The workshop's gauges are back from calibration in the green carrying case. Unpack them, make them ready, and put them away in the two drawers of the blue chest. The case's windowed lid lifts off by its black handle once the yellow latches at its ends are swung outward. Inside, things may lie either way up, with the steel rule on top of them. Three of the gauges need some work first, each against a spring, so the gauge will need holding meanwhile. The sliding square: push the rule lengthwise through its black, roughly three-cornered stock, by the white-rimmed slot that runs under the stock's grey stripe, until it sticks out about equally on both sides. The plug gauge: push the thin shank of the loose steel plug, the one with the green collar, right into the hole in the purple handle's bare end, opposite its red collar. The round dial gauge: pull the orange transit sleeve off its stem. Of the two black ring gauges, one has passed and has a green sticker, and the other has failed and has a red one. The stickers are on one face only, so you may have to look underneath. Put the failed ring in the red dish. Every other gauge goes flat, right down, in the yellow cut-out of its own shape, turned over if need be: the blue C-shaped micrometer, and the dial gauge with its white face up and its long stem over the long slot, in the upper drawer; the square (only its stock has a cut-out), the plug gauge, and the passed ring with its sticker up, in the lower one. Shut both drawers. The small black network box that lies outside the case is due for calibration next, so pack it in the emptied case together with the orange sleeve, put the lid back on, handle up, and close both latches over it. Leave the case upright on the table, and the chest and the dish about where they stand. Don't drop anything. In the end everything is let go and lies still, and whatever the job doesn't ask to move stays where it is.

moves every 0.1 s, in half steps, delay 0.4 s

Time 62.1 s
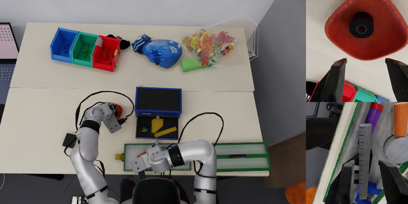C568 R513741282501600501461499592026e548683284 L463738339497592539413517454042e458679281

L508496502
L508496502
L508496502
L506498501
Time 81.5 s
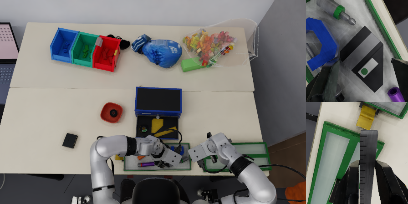C568 R565731291501600502461498592016e585671254 L527749286539590481454502411056e471686286

L500514500
L502514501
L503518499
L500500500500500500500
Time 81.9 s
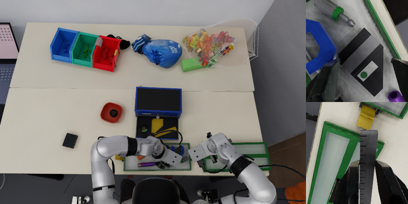C568 R565731291501600502461498592016e585671254 L527750285539590481454501411056e472686286

L500500500
hold
hold
hold
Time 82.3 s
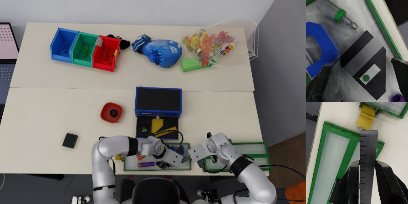C568 R565731291501600502461498592016e585671254 L528750286540590481454502411056e473687286

hold
hold
hold
hold
R512500500 L497492501
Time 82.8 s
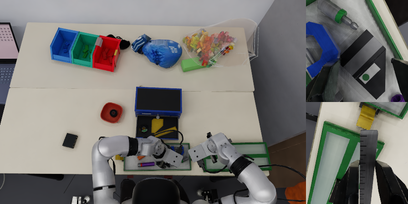C568 R565731291501600502461498592016e585671254 L528750286540590481454502411056e473687286

R523500499 L496484500
R548500499 L496478500507500508500
R568502497 L498478499511502517500
R577502497 L499482497513502526500
R571502496 L498488499513500526500
R557502497 L497492501511498522500
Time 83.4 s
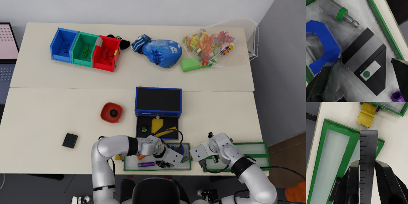C568 R567731291501600503461498592015e586671253 L528749286539591483454502411056e473686286

R546502496 L497494501508498518500
R539502496 L496496503507498516500
R534502496 L496496503507498513500
R530504496 L498496503506498510500
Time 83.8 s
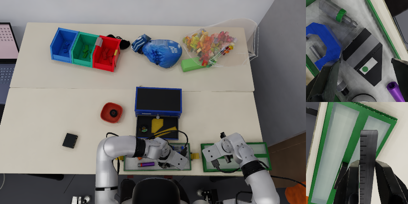C568 R578731291501600503461498592015e587672249 L528746286526596489452503413056e479681286

R525504496 L498496503504498509500
R523504496 L498496503505498507500
R521502495 L498496503505498507500
R514502496 L498492503509500516460
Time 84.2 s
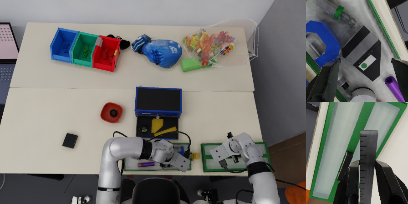C568 R585730291501600502461498592016e588673248 L528745286516598494451503413056e484678285

R509502496 L498490503515500527460
R505504496 L497492505511498522460
R505504496 L492498507505496512478
R504504497 L491500509501494503494
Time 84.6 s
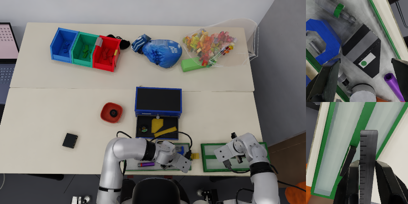C568 R588730291501600502461498592016e588673248 L528744286512599497450503413049e487677284

R504504497 L494500506
R504502497 L495500504
L495500504
L497500505
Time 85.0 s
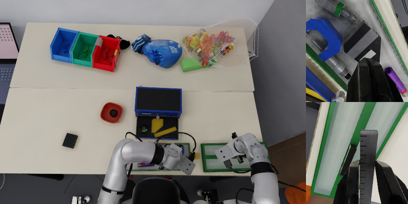C568 R588730290501600502461498592016e588673248 L528743286502600502449503414000e492675283

L498500503
hold
hold
hold
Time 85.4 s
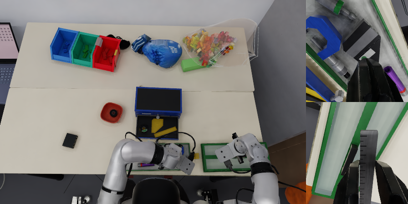C568 R589731290501600502461499592016e588673248 L528743286501600502450502413000e492675283

L500504500
L500508500
L500514500
L500518500
L501518498
L500518500
L500518500
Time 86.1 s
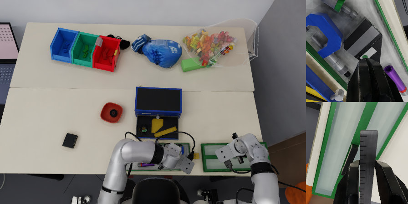C568 R589731290501600502461499592016e588673248 L527744286501600502451503413000e492675283

L502518501
L502516501
L503518502
L502514501
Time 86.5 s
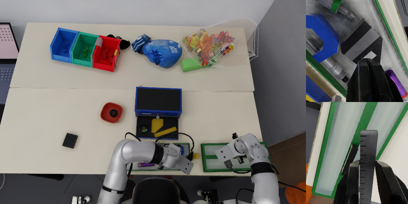C568 R589731290501600502461499592016e588673248 L527746286501600501451502413000e492677283

L502514501
L501512503
L502514501
L503514502
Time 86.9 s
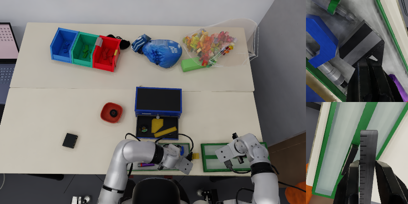C568 R589731290501600502461499592016e588673248 L527749286501600501451502413000e493679283

L500500500500500500500
hold
L498498499
L499500497
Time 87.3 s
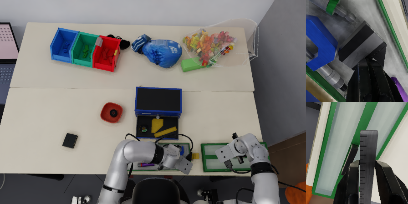C568 R589731290501600502461499592016e588673248 L527750286501600501452501412000e493680283

hold
hold
hold
L499500497
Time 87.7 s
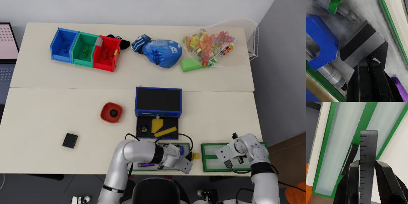C568 R589731290501600502461499592016e588673248 L527750287501600501452502412000e493680283

L496500500
L488500500
L484500505
L487500502
L487502502
L486502504
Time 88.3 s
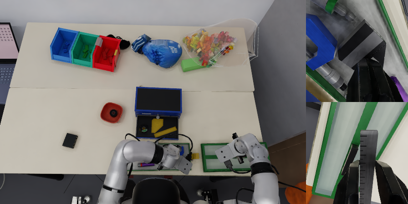C568 R589731290501600502461499592016e588673248 L526750286501600501452501412000e492680284

L486502504
L487502502
L486502504
L489502503
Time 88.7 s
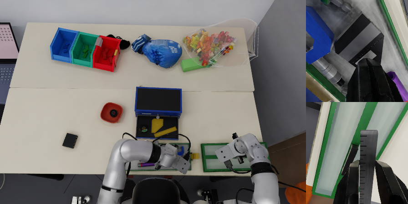C568 R589731290501600502461499592016e588673248 L524750287501600501452501412000e490679284

L494502503
L497504501
L498502503
hold
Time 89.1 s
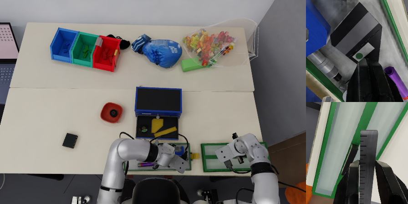C568 R589731290501600502461499592016e588673248 L522750287501600501452501412000e488679284

hold
L500500500
hold
hold
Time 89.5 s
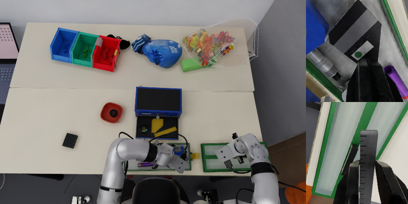C568 R589731290501600502461499592016e588673248 L521750287501600501452501412000e488679285

hold
hold
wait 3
L500492500
L500484500
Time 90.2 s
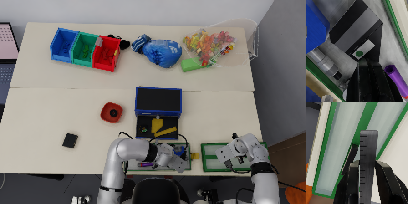C568 R589731290501600502461499592016e588673248 L521750287501600502451502413000e488679285

L502466501500500500540
L504456500500500500540
L503468499498500499535
L502486497497500501515
L501496498
hold
L501496503
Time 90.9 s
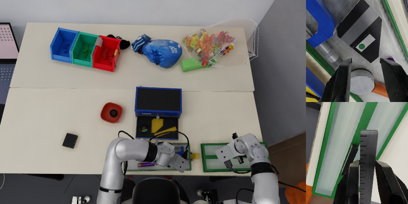C568 R589731290501600502461499592016e588673248 L522745288501600503451503413036e487676284

hold
hold
hold
hold
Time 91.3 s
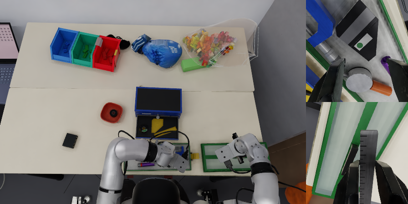C568 R589731290501600502461499592016e588673248 L522744287501600502451502413045e487675284

hold
L503502499500498500460
L504504500500498500460
L510506499500500500469
L512508495500500500489
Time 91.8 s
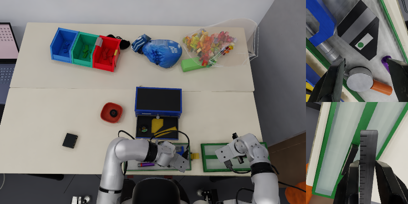C568 R589731290501600502461499592016e588673248 L522744288501600502451502413045e488674284

L509508496
L509508496
L511508497
L511508497
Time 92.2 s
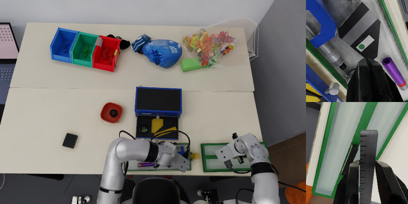C568 R589731290501600502461499592016e588673248 L523744287501600501451502413000e488675284

L510508499
L511510497
L508508498
L505510498
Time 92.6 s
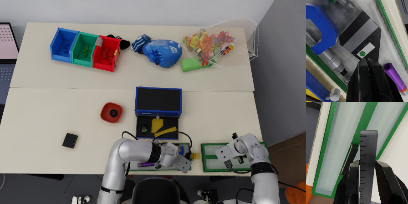C568 R589731290501600502461499592016e588673248 L525745287501600501451502413000e490676283

L504514500
L504514500
L502514501
L499516502
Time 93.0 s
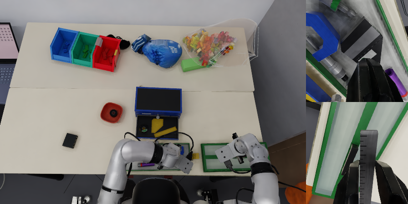C568 R589731290501600502461499592016e588673248 L527746286501600501452501413000e492677283

L499514502
L498514503
L500514504
L499514502
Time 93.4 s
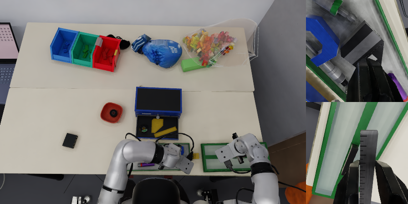C568 R589731290501600502461499592016e588673248 L527748286501600500452501412000e493678283

L501514503
L498514503
L501514503
L500500500500500500500
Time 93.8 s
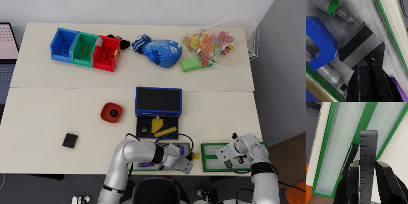C568 R589731290501600502461499592016e588673248 L527750286501600500452501412000e493680283

hold
L498500499
L499500497
hold
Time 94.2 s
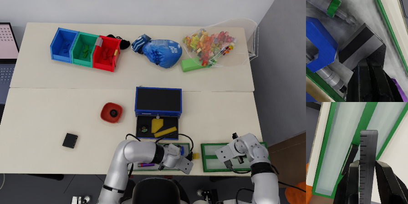C568 R589731290501600502461499592016e588673248 L527750286501600500453500412000e493680283

hold
hold
hold
L500502500
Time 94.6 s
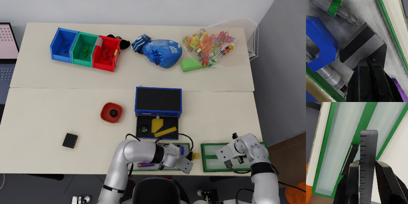C568 R589731290501600502461499592016e588673248 L527750286501600500453501412000e493680283

L500504500
L500506500
L498508499
L497508501
L492506502
L487504502
L482504504
L479504505
L479506505
L479506505
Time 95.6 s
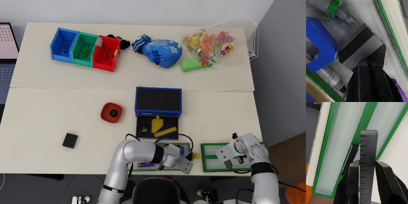C568 R589731290501600502461499592016e588673248 L527750286502600500452501412000e493680283

L481508505
L479508505
L484508505
L485508503
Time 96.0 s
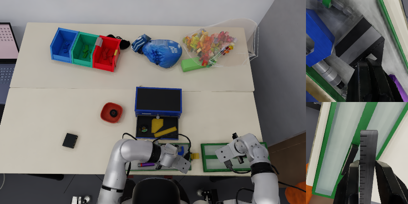C568 R589731290501600502461499592016e588673248 L525750286503600500452501412000e490680284

L487508502
L487506502
L487506502
L487506502
